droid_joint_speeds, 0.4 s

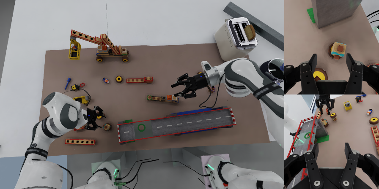R joints 8 6 4 -114 69 103 -95, 496 -48 253, -21 89 -41, 94 7 -34, 58. L joints 9 -14 -3 -141 -22 104 128, 357 383 94, -28 -40 -87, -93 35 14, 61. Camera 324 140 934, 23 -2 -97, -5 -100 1

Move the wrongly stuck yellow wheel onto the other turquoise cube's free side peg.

[0.00, 0.00, 0.00, 0.00, 0.00, 0.00, 0.00, 0.34, 0.02, -0.11, -0.26, -0.04, 0.32, 0.23, -0.81, 0.11]
